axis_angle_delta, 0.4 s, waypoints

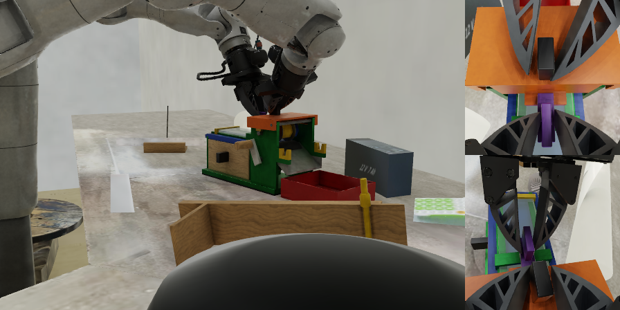R 562 -55 179, 6 76 -65, 98 9 20, 19. L 545 -3 162, 15 -48 -87, -95 -30 0, 22. Camera 49 -1060 294, 37 91 -19, 93 -37 0

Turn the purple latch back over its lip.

right position: -0.1 0.3 -0.3; rotation: 0.68 0.71 0.17 0.3; gripper: 1.2
left position: 0.0 0.3 0.4; rotation: -0.67 -0.50 0.55 0.1; gripper: 4.5
